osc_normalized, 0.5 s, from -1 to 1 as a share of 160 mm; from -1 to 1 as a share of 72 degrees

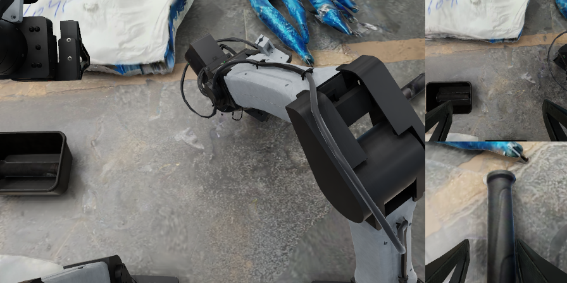R 394 -41 26, 49 -35 -80, -59 -81 0, 52. L 281 257 306, 47 0 -88, 1 -100 1, 98. Camera -1 -4 690, 39 9 -91, 4 -100 -8

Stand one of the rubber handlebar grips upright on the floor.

[-0.001, -0.003, -0.001, 0.000, 0.000, 0.000, -0.05, 0.000, 0.000, 0.000, 0.000, 0.000, 0.000, -1.00]
